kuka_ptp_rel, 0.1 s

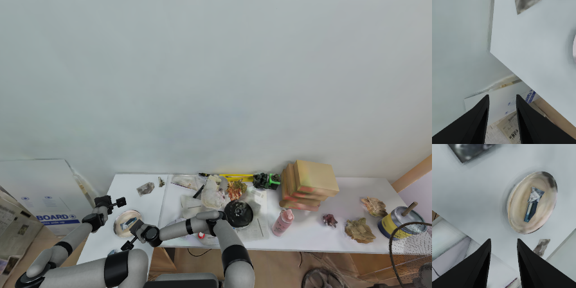R joints -56 -14 -92 -89 -23 44 -45, 308 300 143, 26 40 -88, 49 73 48, 32. L joints -29 94 -46 -109 4 16 -5, 462 494 207, 74 21 -64, -62 -16 -77, 32. Camera -54 -70 1204, 69 -4 -72, -3 -100 3

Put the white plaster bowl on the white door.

R: PTP_REL {A1 -0.74, A2 0.76, A3 0.15, A4 -1.25, A5 -0.02, A6 0.29, A7 -0.15}
R: GRIP(31.9)
L: GRIP(33.6)
